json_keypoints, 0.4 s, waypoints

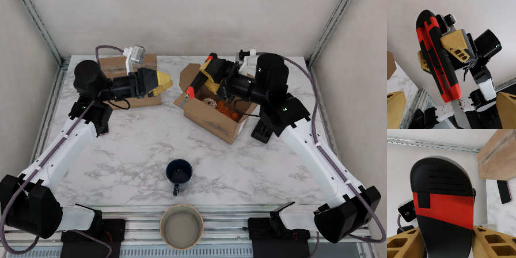R 330 -47 405, 53 83 -18, 3 -23 -97, 38. L 296 52 415, 11 -99 9, -52 2 86, 80. Camera -157 6 973, 49 -3 -87, -1 -100 3
{"right": {"points": [265.8, -145.8, 427.0, 328.8, -39.8, 433.4, 330.3, -53.4, 376.6]}, "left": {"points": [282.5, 170.7, 404.2, 270.5, 53.1, 458.1, 321.9, 51.0, 372.6]}}

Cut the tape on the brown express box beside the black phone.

{"right": {"points": [230.4, -160.0, 436.0, 264.7, -44.6, 439.8, 267.6, -46.6, 420.1]}, "left": {"points": [285.4, 146.7, 410.5, 268.3, 34.9, 474.6, 302.4, 21.1, 381.8]}}
